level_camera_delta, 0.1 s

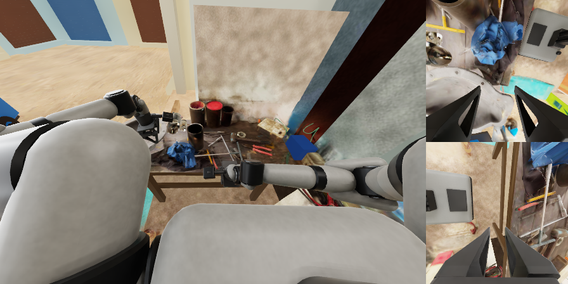R 67 533 280, -19 94 27, -5 -28 96, 28. L -252 421 426, 14 99 4, 21 1 -98, 63. Base. Camera 614, 2 73 69, 100 -3 0

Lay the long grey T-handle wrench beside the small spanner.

R500500500500500500499 L500500500500500500499 B510498500
